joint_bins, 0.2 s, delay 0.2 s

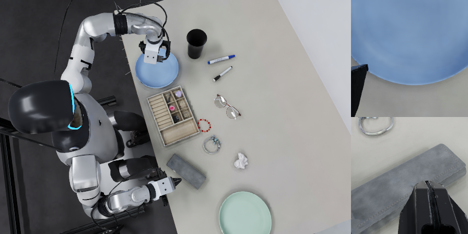R joints 15 -26 -31 -55 42 74 5, 249 -228 90, 85 8 -52, 9 -100 0, 0. L joints -94 77 -100 22 -15 -20 -81, 288 272 111, -2 2 -100, -91 41 3, 83. Camera 241 -213 913, 7 25 -97, 97 -26 0

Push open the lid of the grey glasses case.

129 127 129 129 129 126 126 0 128 128 127 128 128 128 128 255
